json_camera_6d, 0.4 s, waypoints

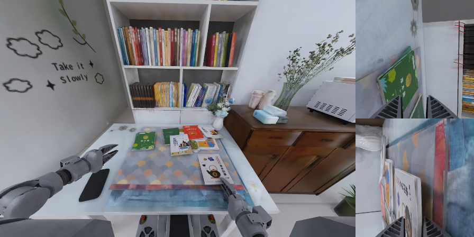R 252 359 563, -6 -18 98, 0 98 18, 21. L -376 180 598, 15 -12 98, 9 -99 -14, 30. Base. Camera 609, 2 -87 -49
{"right": {"position": [0.252, 0.359, 0.563], "rotation": [0.998, -0.010, 0.063, -0.002, 0.983, 0.184], "gripper": 0.021}, "left": {"position": [-0.376, 0.180, 0.598], "rotation": [-0.984, -0.107, 0.141, 0.087, -0.987, -0.136], "gripper": 0.030}, "base": [0.000, 0.000, 0.000]}

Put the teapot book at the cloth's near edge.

{"right": {"position": [0.253, 0.368, 0.550], "rotation": [0.998, -0.008, 0.066, -0.002, 0.989, 0.150], "gripper": 0.022}, "left": {"position": [-0.376, 0.181, 0.598], "rotation": [-0.984, -0.107, 0.141, 0.088, -0.987, -0.136], "gripper": 0.030}, "base": [0.000, 0.000, 0.000]}
